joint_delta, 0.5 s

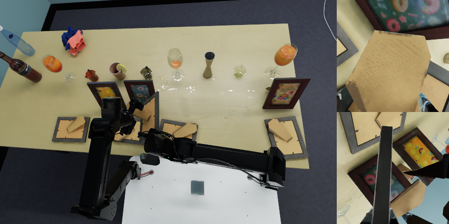R joints 81 108 95 -31 24 -95, 161 191 198, 50 58 -64, 6 72 70, 13. L joints -1 58 62 -63 13 -61, 243 255 184, 48 -22 -85, 70 -49 52, 76. Camera -14 11 943, 33 14 -93, 5 -99 -13

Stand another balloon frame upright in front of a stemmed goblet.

R500500497489498497487 L503499503494512503506
